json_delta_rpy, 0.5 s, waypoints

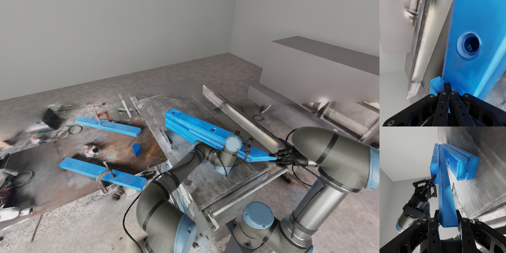R 210 -667 199, 60 78 -14, -20 -3 -98, 35. L 401 -562 208, 48 -57 -67, -44 51 -74, 0. Camera -154 29 993, 67 -33 -66, -44 -90 0

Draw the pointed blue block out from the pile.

{"right": {"position": {"x": -19.9, "y": -8.5, "z": -7.3}, "rotation": {"roll": -0.1, "pitch": -0.6, "yaw": 0.0}, "grip": 0.04}, "left": {"position": {"x": -1.9, "y": -0.2, "z": -7.5}, "rotation": {"roll": -0.1, "pitch": -0.1, "yaw": 0.0}, "grip": 0.00}}
